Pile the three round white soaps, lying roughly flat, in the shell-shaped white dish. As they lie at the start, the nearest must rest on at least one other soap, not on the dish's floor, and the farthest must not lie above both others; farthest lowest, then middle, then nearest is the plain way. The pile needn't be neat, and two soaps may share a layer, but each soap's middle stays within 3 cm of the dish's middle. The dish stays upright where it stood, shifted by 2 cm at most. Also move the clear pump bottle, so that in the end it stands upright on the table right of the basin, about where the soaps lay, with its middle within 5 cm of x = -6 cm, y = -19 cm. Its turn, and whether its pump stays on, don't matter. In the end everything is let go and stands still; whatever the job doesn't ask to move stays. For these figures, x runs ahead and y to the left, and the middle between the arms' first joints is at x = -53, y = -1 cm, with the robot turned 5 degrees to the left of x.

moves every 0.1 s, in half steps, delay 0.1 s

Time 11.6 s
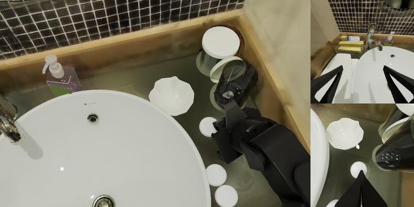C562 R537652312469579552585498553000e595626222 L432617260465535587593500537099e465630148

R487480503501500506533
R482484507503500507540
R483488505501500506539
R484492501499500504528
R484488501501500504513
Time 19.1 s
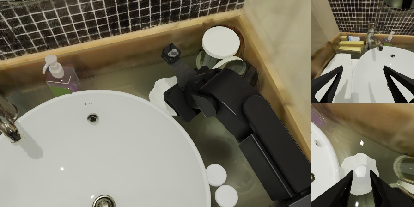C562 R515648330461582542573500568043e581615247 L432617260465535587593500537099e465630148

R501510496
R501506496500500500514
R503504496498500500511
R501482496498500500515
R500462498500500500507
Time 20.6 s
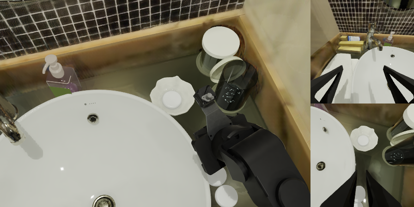C562 R528641302472581551587498550018e588628218 L432617260465535587593500537099e465630148

R534486435505516505489
R532490441505514505495e520508433
R524490460505510505500e518504453
R517500475506506501496
R515508485504506501500
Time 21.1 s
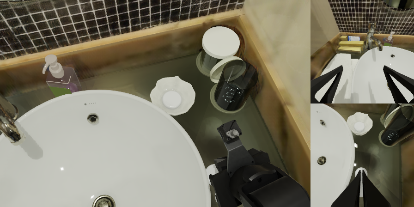C562 R535642290476579556592499540000e591630204 L432617260465535587593500537099e465630148

R512516482
R507510487
R505508495
R502508500
R505514497
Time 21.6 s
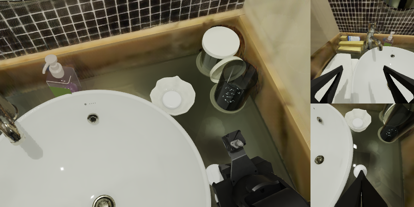C562 R536644288476578558592499539000e592631200 L432617260465535587593500537099e465630148

R505518495
R505518495
R505518497
R502516498
R503514496
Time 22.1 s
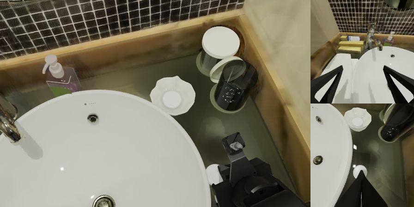C562 R536647289476578558592499539000e592631199 L432617260465535587593500537099e465630148

R503510495
R503504496
R503504496
R502502498
hold
hold
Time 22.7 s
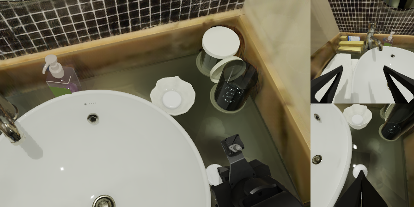C562 R536648288476578557592499539000e592631199 L432617260465535587593500537099e465630148

hold
R497512495
R493524493
R496534491
R499536494
R512520519
R523518535
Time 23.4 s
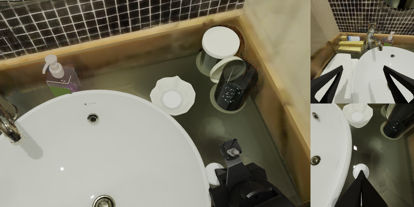C562 R535651288475577559592500539000e592631198 L432617260465535587593500537099e465630148

R533518548
R549522549497502493500
R552516547500502492500
R560516545498502489500
R562516537498502487500
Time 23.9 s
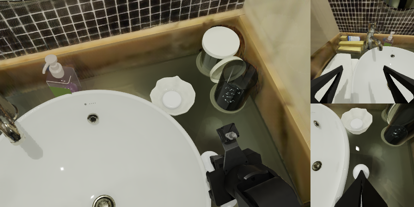C562 R533651296470576558592506539000e590631203 L432617260465535587593500537099e465630148

R558496524501502486500
R551474510498502487500
R545474509502502488533
R541478519508500489533
R537484518508500491540
